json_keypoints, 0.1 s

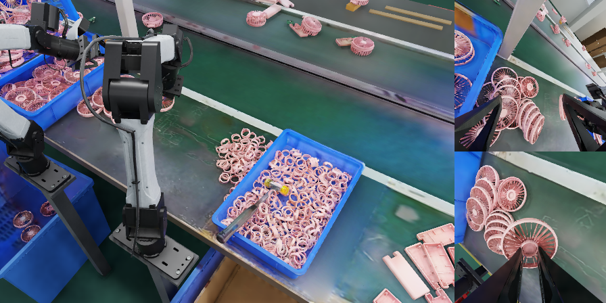R 357 54 103, 12 43 -89, 51 -80 -32, 25. L 345 268 164, 77 -24 -60, 19 -80 57, 97. Camera -215 -559 775, 55 36 -75, 55 -84 0
{"right": {"points": [342.5, 1.7, 210.4, 345.4, 71.7, 110.3, 368.2, 35.4, 95.8]}, "left": {"points": [253.3, 297.0, 235.4, 356.1, 220.8, 197.0, 334.2, 315.2, 130.7]}}

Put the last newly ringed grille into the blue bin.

{"right": {"points": [334.2, -22.2, 226.9, 351.7, 64.7, 144.2, 365.4, 38.8, 126.9]}, "left": {"points": [255.7, 277.4, 229.7, 360.4, 195.2, 216.2, 346.1, 276.0, 131.1]}}
